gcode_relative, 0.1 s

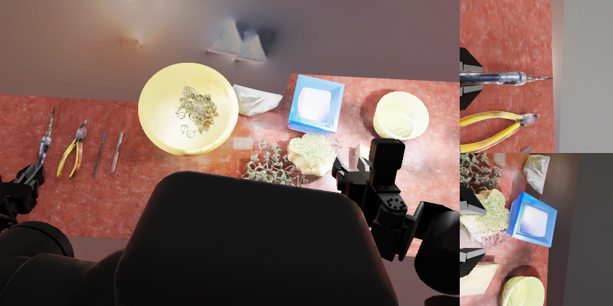R 321 -205 174, 70 13 -70, 18 -98 0, 42. L 209 541 22, 82 7 -57, 8 -100 0, 16. Camera 69 9 900, 30 6 -95, 18 -98 0

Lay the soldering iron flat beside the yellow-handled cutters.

T2 G91 G1 X0.4 Y-0.1 Z0.4 A0.0 B0.0 C0.0 S0.0
